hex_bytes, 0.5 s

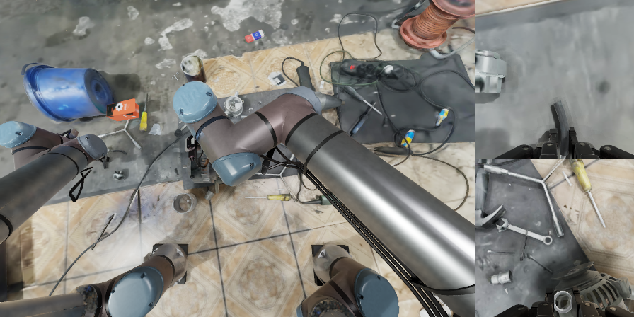R -41 563 145, 12 99 -6, -41 0 -91, 21. L -617 721 166, 0 100 0, -100 0 1, 13. Camera 739, -1 97 23, 100 1 0

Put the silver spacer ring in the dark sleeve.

594D5F92581573B802FFF800800800800800800FFF
